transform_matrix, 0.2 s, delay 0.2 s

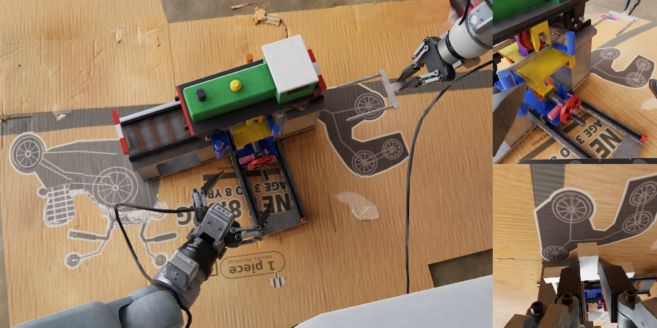R 497 -344 136, -2 47 -88, -100 -6 -2, 16. L 343 10 207, 67 -66 -34, -70 -71 -1, 101. Camera 110 65 1206, 26 -6 -96, -22 -98 0
right matrix: 0.062 -0.998 -0.016 0.497 -0.878 -0.062 0.474 -0.344 -0.474 -0.016 -0.880 0.136; gripper: 0.016
left matrix: 0.236 -0.704 0.670 0.343 -0.241 -0.710 -0.661 0.010 0.942 -0.006 -0.337 0.207; gripper: 0.101

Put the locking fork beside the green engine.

right matrix: 0.064 -0.998 -0.027 0.527 -0.874 -0.070 0.481 -0.329 -0.482 -0.007 -0.876 0.156; gripper: 0.000
left matrix: 0.235 -0.703 0.671 0.344 -0.241 -0.711 -0.660 0.010 0.942 -0.006 -0.337 0.206
